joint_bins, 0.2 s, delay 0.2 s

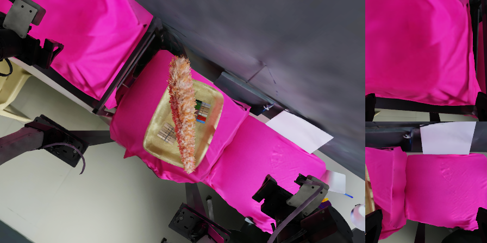R joints -12 73 91 -79 -6 -11, 276 -352 583, 49 -1 -87, 0 -100 1, 90. L joints 14 74 92 -78 6 11, 277 361 584, 50 2 -87, 2 -100 -1, 90. Camera 264 -54 1208, 3 1 -100, 53 -85 1

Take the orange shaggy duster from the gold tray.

163 119 108 132 135 137 199 105 111 104 137 138 92 103
